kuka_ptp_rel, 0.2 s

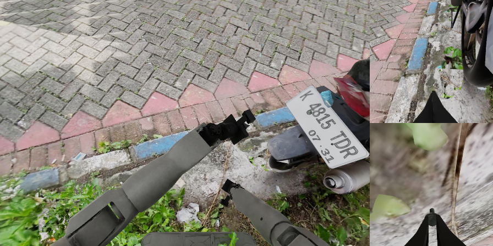R joints -10 -11 38 31 107 3 10, 433 -205 41, 42 2 -91, 48 84 24, 9. L joints 23 16 -53 -89 13 23 18, 551 -196 533, 41 -81 -42, -91 -40 -11, 0. Torso joints -588. Base. Camera 162 61 1176, 54 0 -84, 0 -100 0

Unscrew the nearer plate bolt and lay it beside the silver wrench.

R: PTP_REL {A1 0.04, A2 0.00, A3 -0.13, A4 0.06, A5 0.07, A6 0.00, A7 0.05}
R: GRIP(0.0)
SET_torso({t1 -2.6})
